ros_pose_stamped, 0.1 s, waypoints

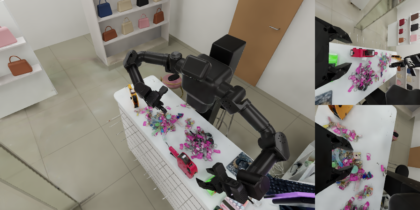R 158 -194 75, -39 -4 -92, -11 99 1, 64. L 361 342 137, -6 -70 -71, -100 8 0, 79. Camera 808 438 1177, -46 -47 -75, -73 69 0
right_pose: {position: {x: 0.1582, y: -0.1939, z: 0.0748}, orientation: {x: 0.056, y: -0.979, z: 0.007, w: 0.197}}
right_gripper: {position: 0.0638}
left_pose: {position: {x: 0.3607, y: 0.3421, z: 0.1372}, orientation: {x: 0.626, y: -0.680, z: 0.258, w: 0.282}}
left_gripper: {position: 0.0791}

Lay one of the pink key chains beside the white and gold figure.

right_pose: {position: {x: 0.1512, y: -0.2022, z: 0.0706}, orientation: {x: 0.081, y: -0.978, z: 0.015, w: 0.193}}
right_gripper: {position: 0.0633}
left_pose: {position: {x: 0.3605, y: 0.3421, z: 0.1371}, orientation: {x: 0.624, y: -0.682, z: 0.258, w: 0.283}}
left_gripper: {position: 0.0801}
